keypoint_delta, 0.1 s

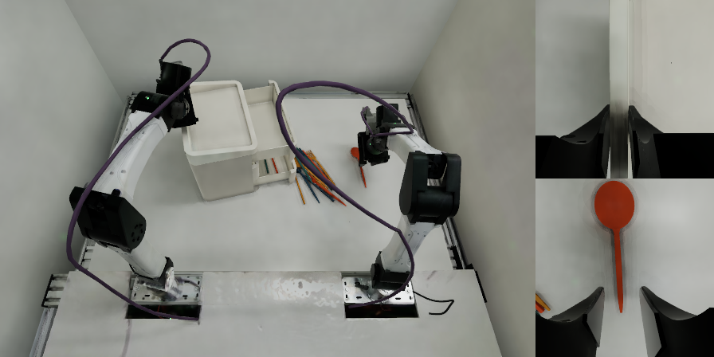R 338 888 577, -2 91 40, 100 -1 7, 34. L -239 687 591, -18 70 69, 97 0 24, 15. Camera 950, 0 87 50, 100 0 0

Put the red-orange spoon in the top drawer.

R497508504490500497499502500 L500505503485504493515504500
